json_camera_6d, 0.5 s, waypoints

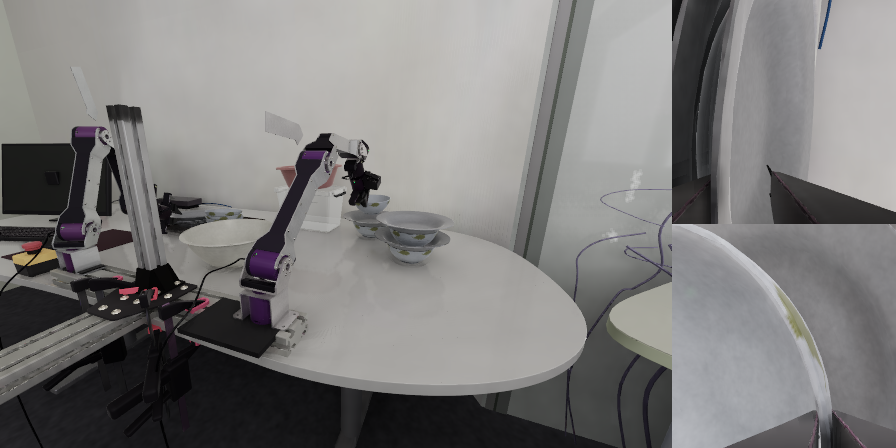R 107 -73 1019, 27 68 68, -40 72 -56, 5. L -674 -33 1174, 10 11 99, 4 -99 11, 18. Camera 348, 0 -96 -27
{"right": {"position": [0.107, -0.073, 1.019], "rotation": [0.874, 0.122, -0.470, -0.404, 0.720, -0.565], "gripper": 0.005}, "left": {"position": [-0.674, -0.033, 1.174], "rotation": [-0.994, -0.030, 0.108, 0.042, -0.993, 0.109], "gripper": 0.018}}

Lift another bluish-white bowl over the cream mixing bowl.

{"right": {"position": [0.107, -0.081, 1.019], "rotation": [0.874, 0.123, -0.469, -0.399, 0.732, -0.552], "gripper": 0.000}, "left": {"position": [-0.674, -0.033, 1.174], "rotation": [-0.994, -0.031, 0.108, 0.043, -0.993, 0.109], "gripper": 0.018}}
